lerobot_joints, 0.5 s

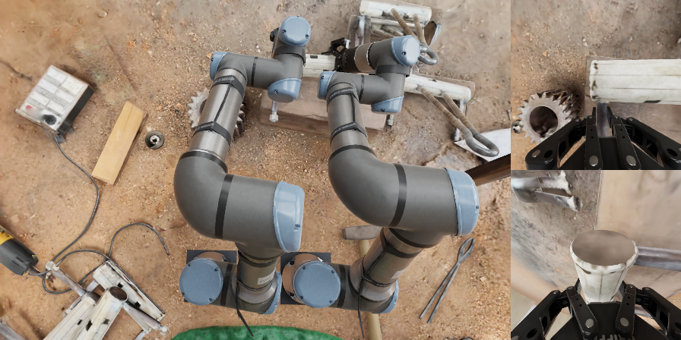R joints -96 -117 -99 -37 124 87, 665 -196 179, 29 53 -80, -95 4 -31, 73. L joints -99 -113 -93 -62 96 -6, 609 -46 171, 6 10 -99, -4 -99 -10, 25. Camera 80 -1 1235, 22 1 -98, 2 -100 -1
{"right_j1.pos": -95.5, "right_j2.pos": -116.8, "right_j3.pos": -99.5, "right_j4.pos": -37.3, "right_j5.pos": 124.0, "right_j6.pos": 86.7, "right_grip.pos": 83, "left_j1.pos": -98.6, "left_j2.pos": -113.2, "left_j3.pos": -92.7, "left_j4.pos": -61.6, "left_j5.pos": 96.1, "left_j6.pos": -6.1, "left_grip.pos": 29}

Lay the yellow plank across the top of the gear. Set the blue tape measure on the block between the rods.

{"right_j1.pos": -98.2, "right_j2.pos": -111.9, "right_j3.pos": -99.1, "right_j4.pos": -44.3, "right_j5.pos": 124.4, "right_j6.pos": 83.8, "right_grip.pos": 100, "left_j1.pos": -98.9, "left_j2.pos": -111.3, "left_j3.pos": -90.2, "left_j4.pos": -66.1, "left_j5.pos": 96.1, "left_j6.pos": -6.3, "left_grip.pos": 59}
